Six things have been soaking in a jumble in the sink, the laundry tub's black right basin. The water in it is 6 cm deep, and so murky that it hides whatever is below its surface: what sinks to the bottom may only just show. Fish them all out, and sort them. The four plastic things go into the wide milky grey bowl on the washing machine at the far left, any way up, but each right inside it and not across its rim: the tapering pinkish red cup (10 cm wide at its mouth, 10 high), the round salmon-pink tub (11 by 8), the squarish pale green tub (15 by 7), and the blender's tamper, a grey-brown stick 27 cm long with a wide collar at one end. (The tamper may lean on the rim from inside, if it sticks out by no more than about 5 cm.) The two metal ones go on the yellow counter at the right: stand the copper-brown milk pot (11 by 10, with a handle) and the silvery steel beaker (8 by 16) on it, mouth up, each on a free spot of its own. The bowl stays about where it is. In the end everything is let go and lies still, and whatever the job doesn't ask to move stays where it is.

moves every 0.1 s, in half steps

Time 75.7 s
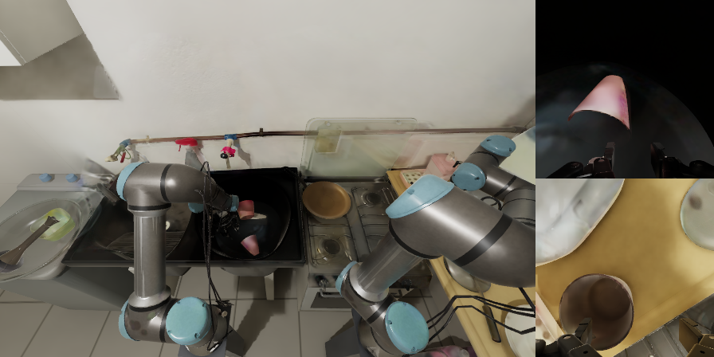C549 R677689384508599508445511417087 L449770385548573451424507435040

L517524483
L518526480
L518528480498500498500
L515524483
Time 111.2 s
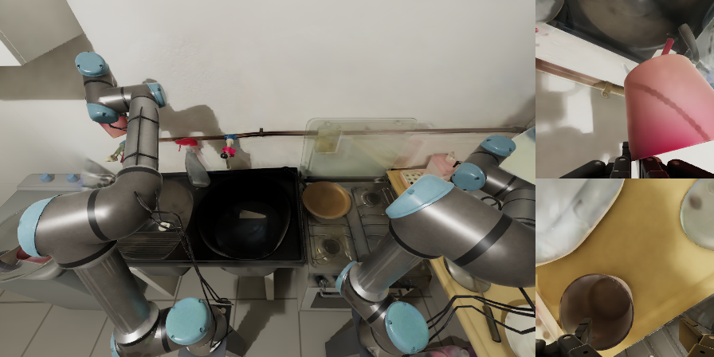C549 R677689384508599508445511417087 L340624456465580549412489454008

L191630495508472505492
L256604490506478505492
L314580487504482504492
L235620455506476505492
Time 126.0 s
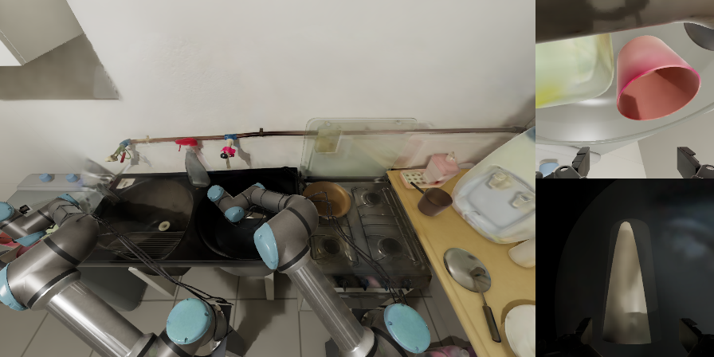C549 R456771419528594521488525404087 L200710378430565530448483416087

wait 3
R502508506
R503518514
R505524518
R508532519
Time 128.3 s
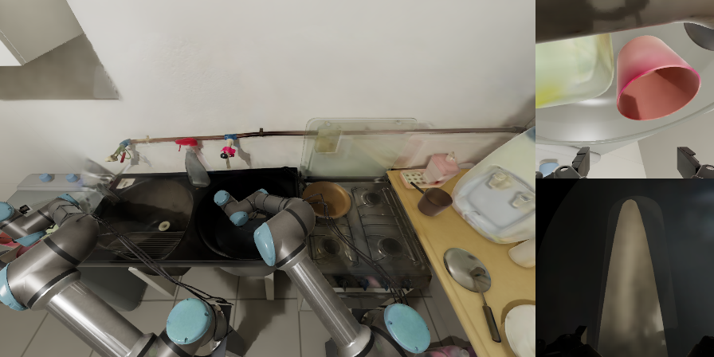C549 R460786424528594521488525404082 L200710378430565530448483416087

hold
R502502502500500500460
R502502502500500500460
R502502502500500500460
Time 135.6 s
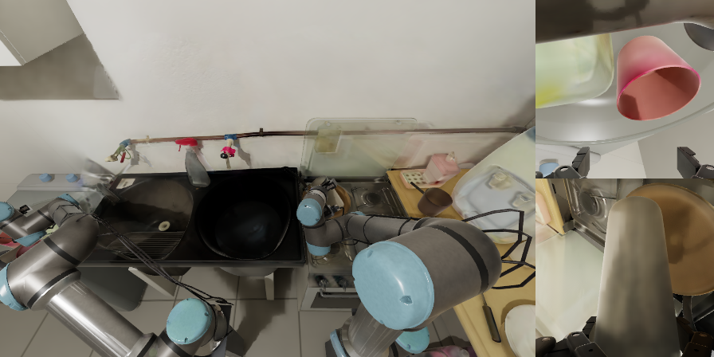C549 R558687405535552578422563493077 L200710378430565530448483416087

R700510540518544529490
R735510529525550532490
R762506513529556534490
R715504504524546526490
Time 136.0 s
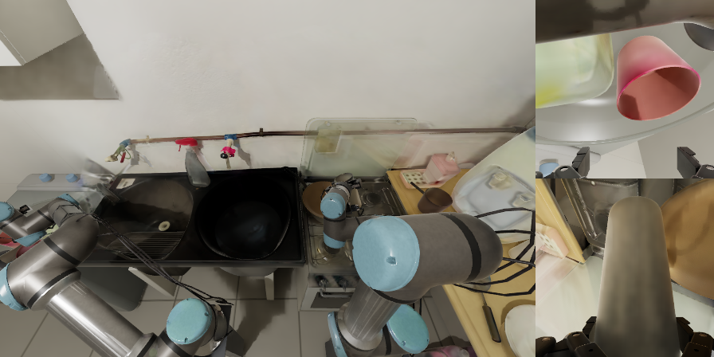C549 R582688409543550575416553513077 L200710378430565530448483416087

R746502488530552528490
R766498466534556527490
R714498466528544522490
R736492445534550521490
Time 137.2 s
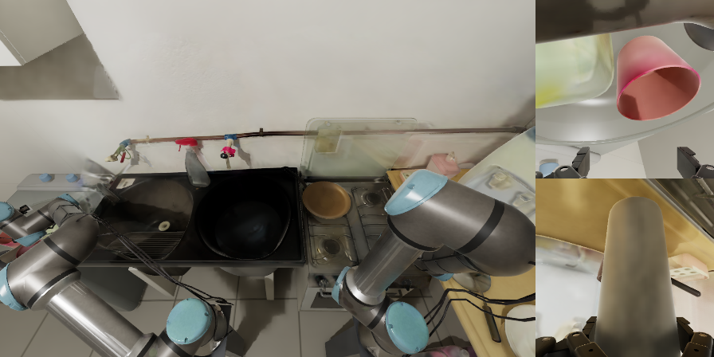C549 R667683383576534555438511578077 L200710378430565530448483416087

R636478372528538502490
R604482393522530500490
R574488422516522501490
R546494448510514499490
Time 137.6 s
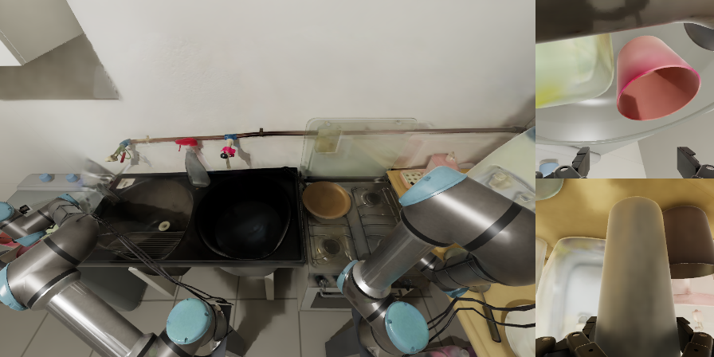C549 R681681370583529548449502586077 L200710378430565530448483416087

R526498470506508500490
R513500485
R505502494
hold
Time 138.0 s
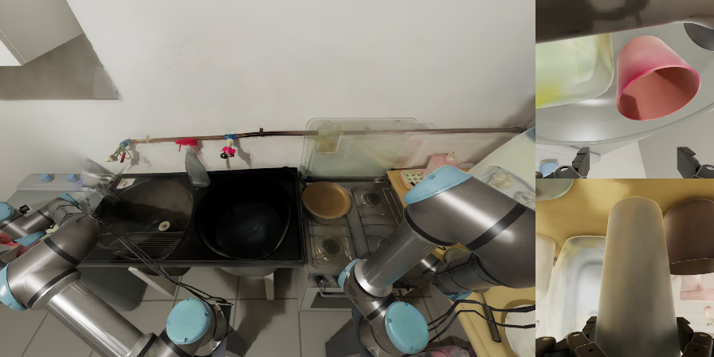C549 R683680367584528546452501588077 L200710378430565530448483416087

hold
hold
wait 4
R500508498500508500490
R500518498500516500490
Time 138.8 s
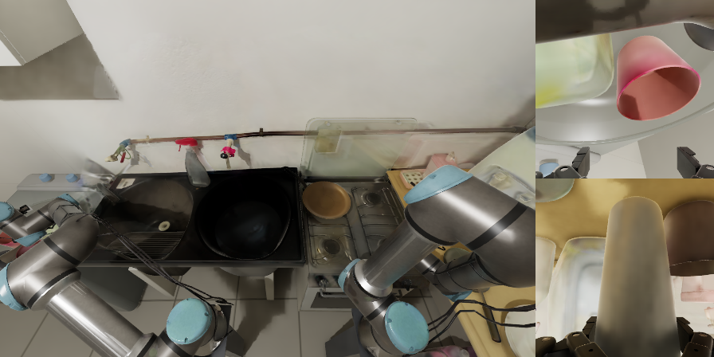C549 R683681367584528546452501588077 L200710378430565530448483416087

R500526496502524498490
R500530496502528498490
R500536496502524498490
R500540498502516498490
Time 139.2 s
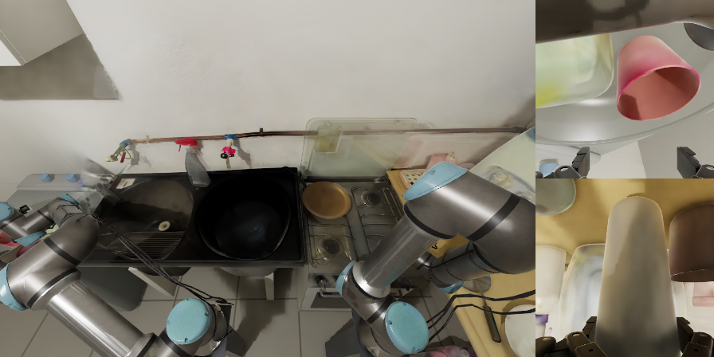C549 R683685366589528537462500592077 L200710378430565530448483416087

R500540498500510498490
R500540500
R500536500
R500530500
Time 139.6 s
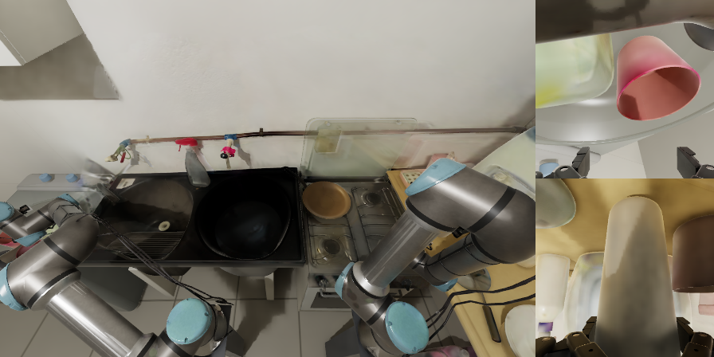C549 R683690366590527534464501593077 L200710378430565530448483416087

R500522500
R500516500
R500510502
R502506502502500500514
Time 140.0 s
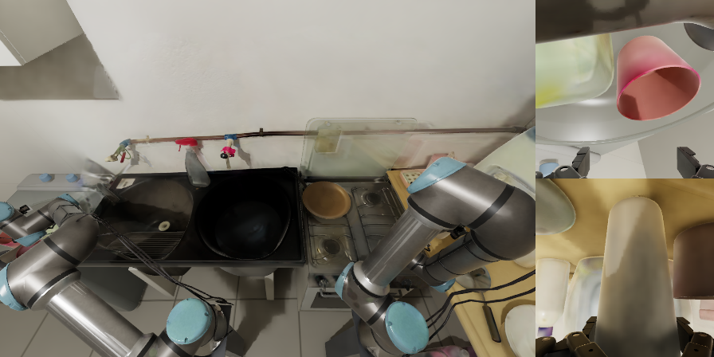C549 R683692366590527534465501594077 L200710378430565530448483416087

R502502502502500500510
R502500502502500500510
R502498502500500500510
R502498500500500500508
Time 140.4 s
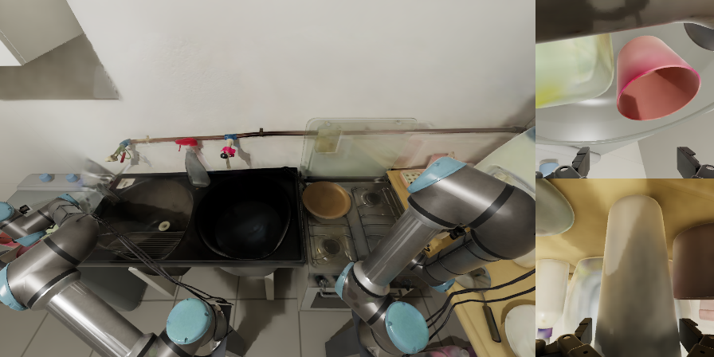C549 R683693366590527534465500594087 L200710378430565530448483416087

hold
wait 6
R488498497
R477496492
R467492489
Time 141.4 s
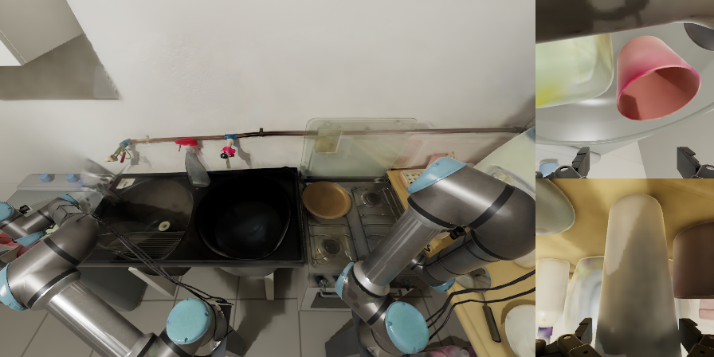C549 R682692366590527534465501594087 L200710378430565530448483416087

R467492487
R473482490
R483472493
R490464497
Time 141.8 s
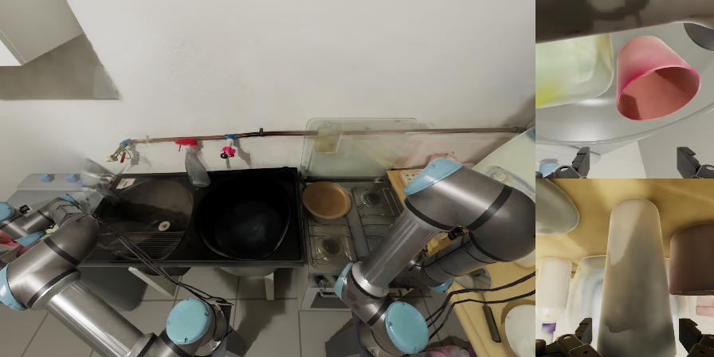C549 R679690365590527534465500594087 L200710378430565530448483416087

R494458498
R496464498
R498462498
R498462498
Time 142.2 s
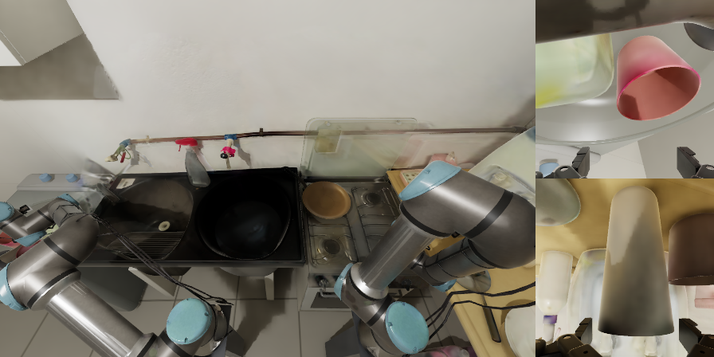C549 R679685364590527534465501594087 L200710378430565530448483416087

R498458500
R500454500
R500462500
R500472500
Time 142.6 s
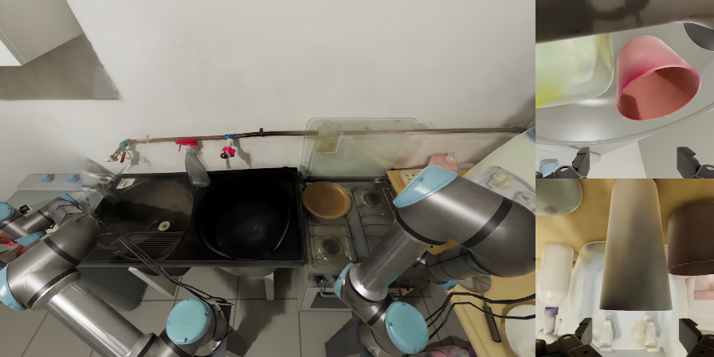C549 R678680364590527534465501594087 L200710378430565530448483416087

R500484500
R500492500
hold
hold
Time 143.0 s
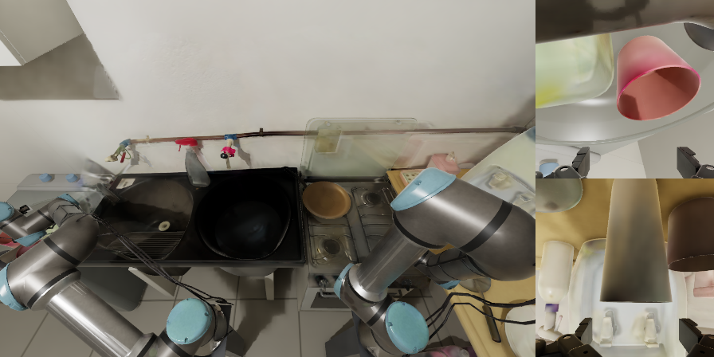C549 R678679364590527534465501594087 L200710378430565530448483416087

hold
hold
hold
hold
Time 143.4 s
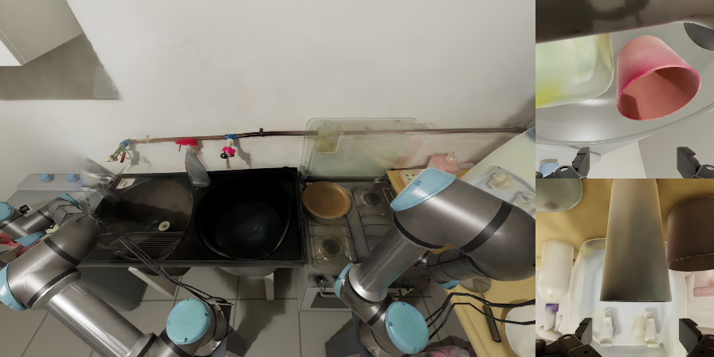C549 R678679364590527534465500594087 L200710378430565530448483416087

hold
hold
hold
hold
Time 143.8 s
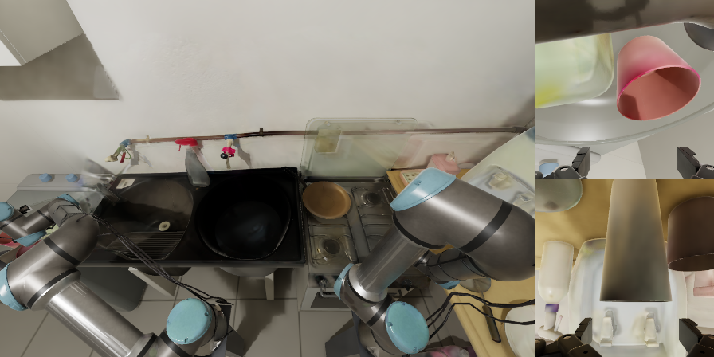C549 R678679364590527534465500594087 L200710378430565530448483416087

hold
hold
hold
hold
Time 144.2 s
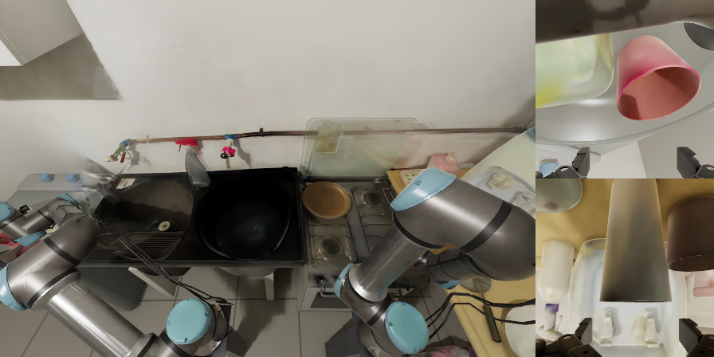C549 R678679364590527534465500594087 L200710378430565530448483416087

done
